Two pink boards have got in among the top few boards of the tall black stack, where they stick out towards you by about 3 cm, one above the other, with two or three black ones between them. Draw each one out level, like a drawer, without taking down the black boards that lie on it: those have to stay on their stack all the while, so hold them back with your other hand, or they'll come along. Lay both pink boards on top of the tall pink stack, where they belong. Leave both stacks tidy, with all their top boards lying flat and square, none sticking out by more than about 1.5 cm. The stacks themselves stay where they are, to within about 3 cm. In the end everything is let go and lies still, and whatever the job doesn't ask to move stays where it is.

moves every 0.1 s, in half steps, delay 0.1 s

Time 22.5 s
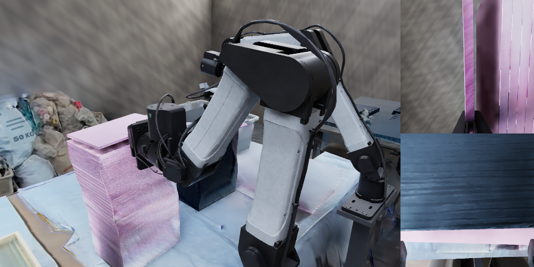C520 R516584498490599513572498570098 L457567426447506584509600499006

L497506499
hold
hold
hold
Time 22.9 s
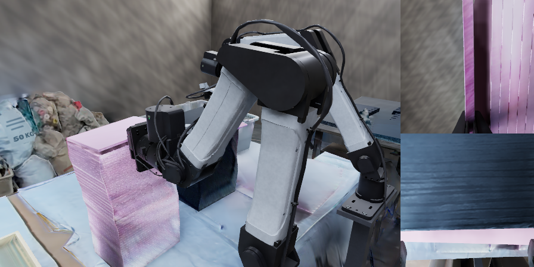C520 R516584498490599513572498570098 L456568426447507584510599498006

hold
L501500502500500500514
L501500502500500500511
L501500502500500500507
L502504499
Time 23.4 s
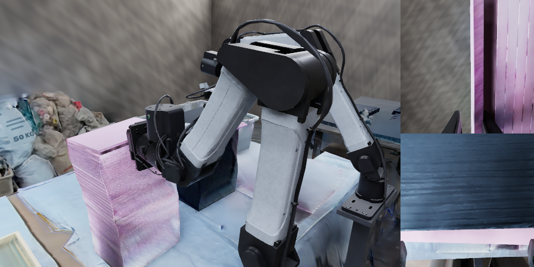C520 R516584498490599513572498570098 L456567426447507584510600498017

L502504499
L502504499
L502500499488502488500
L502498499477502477500
L505492497472502470500
L508490493473502472500
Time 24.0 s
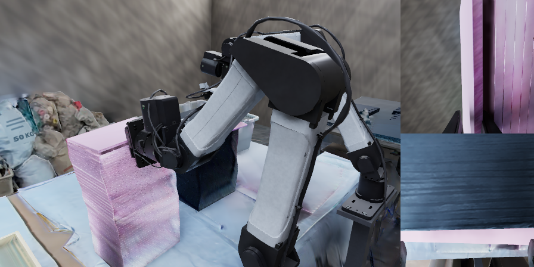C520 R516584498490599513572498570098 L456568426448521583520597488016

L513488490484502482500
L515488486493502492500
L521488480
L527488474
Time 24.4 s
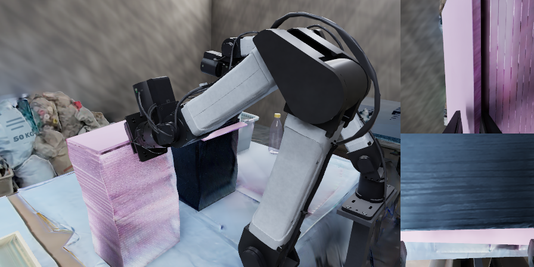C520 R516584498490599513572498570098 L458568425452536580531592478016

L543494474
L560510471501502502500
L572532496500500500500
L578546521501498502500
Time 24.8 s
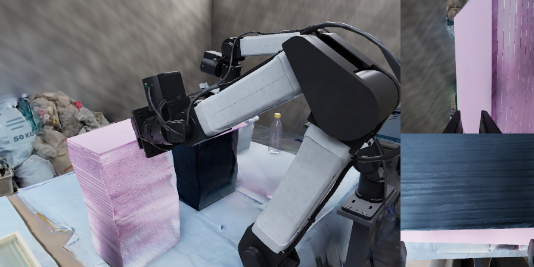C520 R516584498490599513572498570098 L462563422451531581527594480016

L564548529502496499500
L552552527502490499500
L549550534502486499500
L550562540499486498500
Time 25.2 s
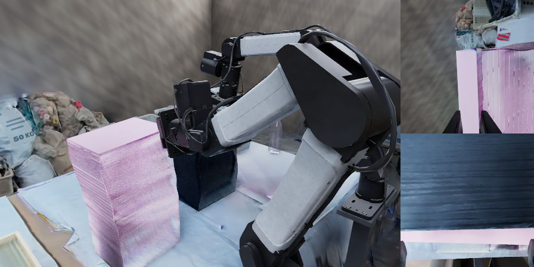C520 R516584498490599513572498570098 L476565430454523586520597485016

L549568538497484499500
L545566536497484499500
L545566536497484502500
L542564535497484502500
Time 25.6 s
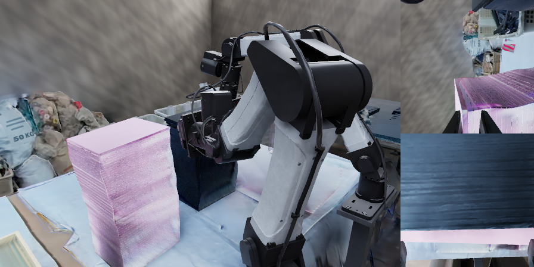C520 R516584498490599513572498570098 L486569441453517586517598490016

L545562536497484502500
L544552539499484503500
L543538544503486505500
L543530549507486508500
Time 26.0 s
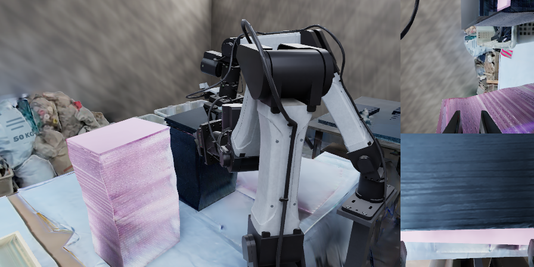C520 R516584498490599513572498570098 L496577450451515586514599491016

L543532549504488507500
L545536547501488509500
L543532549502488511500
L542530547503488510500
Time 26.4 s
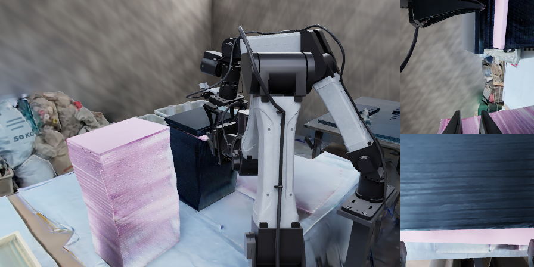C520 R516584498490599513572498570098 L505581461448508585510599497016

R502502499 L543534549502490511500
R503504498 L544534550502490511500
R505504497 L540534546499492510500
R503502498 L538534547499492510500
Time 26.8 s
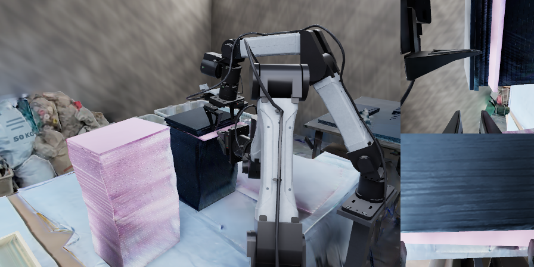C520 R516585498490599513572498570098 L513584471447501585505600502016

R502498499 L538532552501492509500
R500496500 L534530545501492509500
R500496500 L531530544500494507500
R500496500 L524528544498494508500
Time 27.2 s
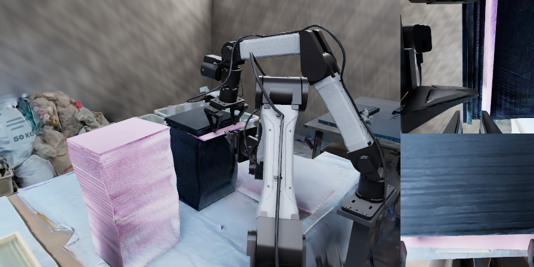C520 R516587497491599513571498570098 L518587481445496584501600506016

R500496500 L520526541499494505500
R500494500 L518528526496496505500
R500494500 L512528521493496504500
R500494500 L508528521493498504500
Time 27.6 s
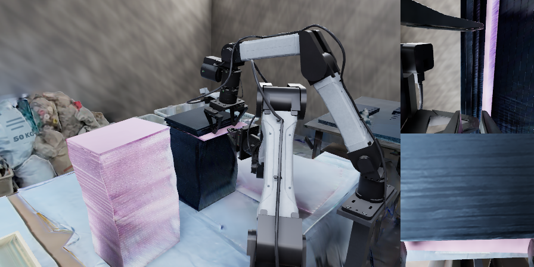C520 R516588497491599513571498570098 L521588489444492583499600509016

R500494500 L505526520494498501500
R500494500 L503526517494498501500
R500492500 L501526513494498501500
R500492500 L501528513494498501500
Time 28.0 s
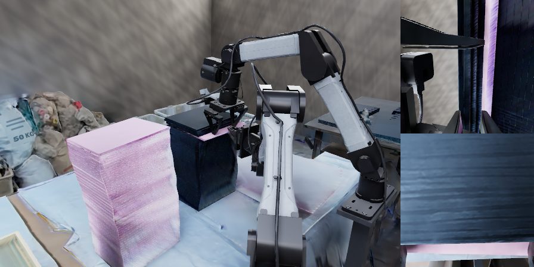C520 R516589497491599513571498570098 L521588492444492582498600509016

R500492500 L501528513492498502500
R500492500 L501528513492498502500
R500492500 L500528507492498502500
R498496501 L498528501494498501500
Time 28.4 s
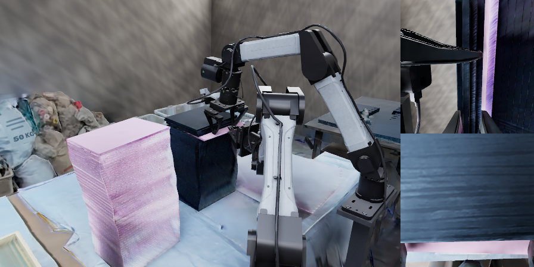C520 R516588497490599513572498570098 L522588495444491582498600509016

L498528497494498501500
L498528497494498501500
L498526497494498501500
L498526497494498501500
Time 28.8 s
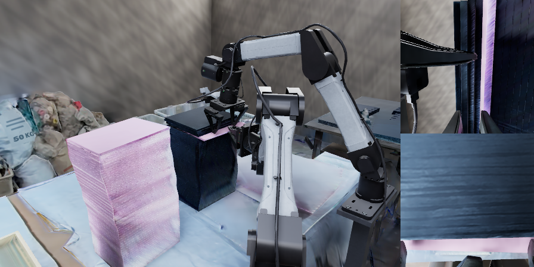C520 R516588497490599513572498570098 L522589496444491582497600509016

L498520497
L499512498
L499506498
L499504498
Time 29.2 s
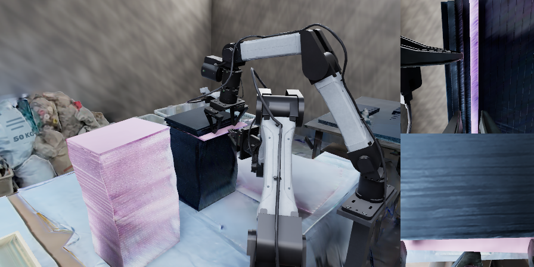C520 R516588497490599513572498570098 L522591496444493583497600507016

L499504498
L499504498
L499504498
L499504498
hold
L499504498
hold
L497502502
R500504500 L494502506
R498504501 L491500508
R500506500 L488496512
R500506500 L486490516
R500508500 L485488518
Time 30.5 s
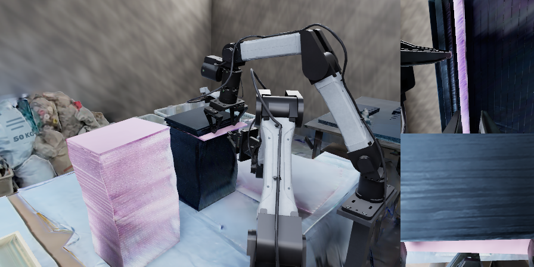C520 R516588498489598514572498570098 L521593496444494582496600504016

R500510500 L485486518
R500510500 L485488518
R502512499 L486486520
R502512499 L486488520
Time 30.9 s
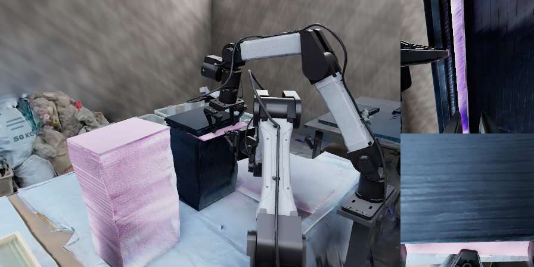C520 R516588498489598514572498570098 L519593497442494581496600504016

R502514499 L489488521504504500500
R502516499 L489488521504504500500
R503516498 L494488518504506500500
R503516498 L497488514504506500500
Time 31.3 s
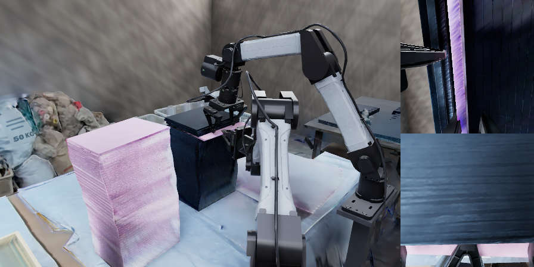C520 R515588498488598515572498570098 L517593499442494581496600504016

R505516497 L500490512503504498500
R503514498 L502490511503504498500
R503514498 L501490509503504498500
R503512498 L500490507504504500500
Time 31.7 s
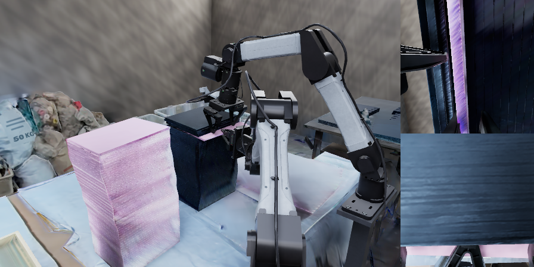C520 R515588498488598514572498570098 L516592500442494582496600504016

R503512498 L499492505
R503512498 L499494503
R502510499 L501496502
R500508500
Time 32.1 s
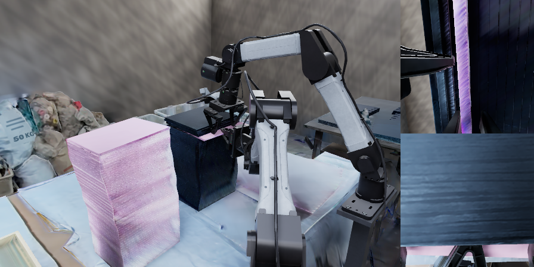C520 R516589498489598514572498570098 L516592501444494582496600505016

R500506500
R500504500
hold
hold
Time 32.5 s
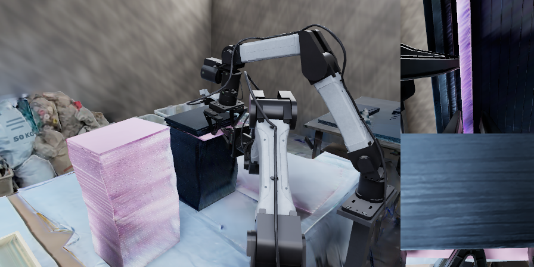C520 R516589498490599513572498570098 L516592501444493582496600506016

hold
L500500500502500499484
L500500500502500499484
L500500500500500500495
L500500500498500501495
